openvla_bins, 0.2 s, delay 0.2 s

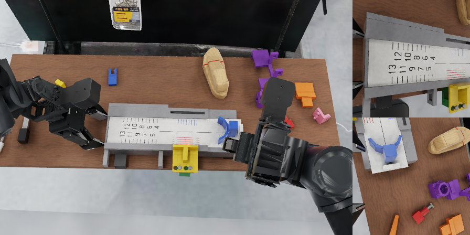R 151 69 801, 2 7 100, 97 24 -4, 72. L -174 30 886, 57 36 74, -1 90 -43, 62. Camera 936, 0 -42 -91

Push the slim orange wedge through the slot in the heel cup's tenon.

151 125 135 114 129 135 212 128 128 128 128 128 128 147
